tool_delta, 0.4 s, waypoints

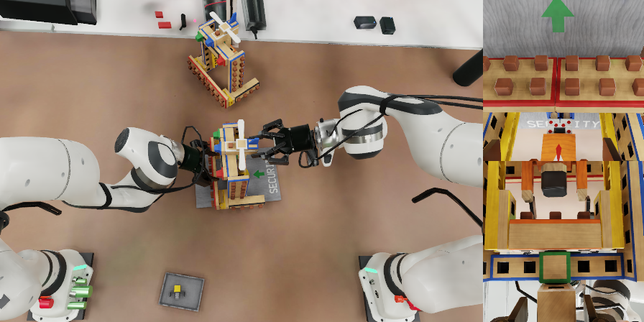R 72 836 361, -96 26 -10, 11 0 -99, 55. L -46 983 348, 64 76 6, -11 1 99, 90. Camera 1117, 4 93 35, 100 -4 0

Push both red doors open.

R501499502500500500460 L500500500500500500500
